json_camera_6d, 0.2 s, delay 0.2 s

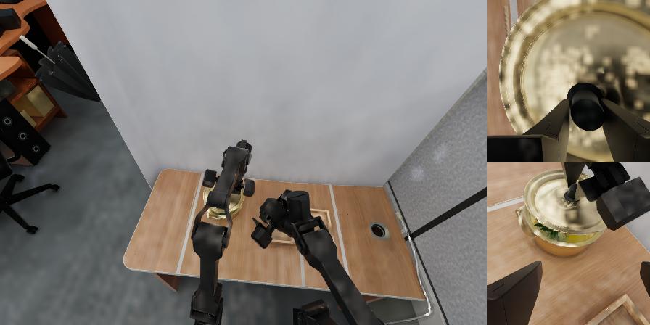R 61 162 744, -54 -11 83, 63 -70 32, 68. L -74 112 871, -31 51 81, 95 25 21, 18. Camera 880, 3 -62 -78
{"right": {"position": [0.061, 0.162, 0.744], "rotation": [-0.552, -0.703, -0.447, 0.635, -0.703, 0.321], "gripper": 0.068}, "left": {"position": [-0.074, 0.112, 0.871], "rotation": [0.096, -0.826, 0.556, 0.947, 0.248, 0.206], "gripper": 0.018}}

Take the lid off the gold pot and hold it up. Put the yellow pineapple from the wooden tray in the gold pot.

{"right": {"position": [0.061, 0.162, 0.744], "rotation": [-0.552, -0.703, -0.447, 0.635, -0.703, 0.321], "gripper": 0.068}, "left": {"position": [-0.074, 0.120, 0.884], "rotation": [0.098, -0.826, 0.555, 0.947, 0.248, 0.203], "gripper": 0.000}}
